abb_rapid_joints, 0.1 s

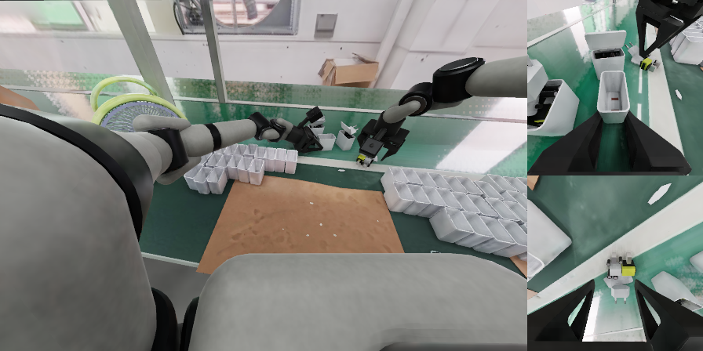R joints -93 59 -91 -86 -11 -23 -63, 490 -291 40, 12 -12 -98, 70 71 0, 61. L joints -60 18 -63 -73 46 8 -41, 568 -140 16, 6 -89 -45, -100 -7 0, 30. Torso joints 693. Base. Camera 61 60 375, 70 0 -71, 0 -100 0
T_ROB_R: MoveAbsJ [-93.3,58.6,-91.3,-86.3,-10.7,-23.3,-63.2], vmax, fine, tool0;
T_ROB_R: g_MoveTo 61.2;
T_ROB_L: MoveAbsJ [-59.5,17.7,-63.4,-72.5,46.3,7.8,-41.4], vmax, fine, tool0;
T_ROB_L: g_MoveTo 29.8;
Set_torso [692.6];
Set_base [0.0,0.0,0.0];

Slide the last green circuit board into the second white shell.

T_ROB_R: MoveAbsJ [-92.8,57.7,-91.0,-86.0,-10.7,-23.3,-63.2], vmax, fine, tool0;
T_ROB_R: g_MoveTo 61.7;
T_ROB_L: g_MoveTo 0.0;
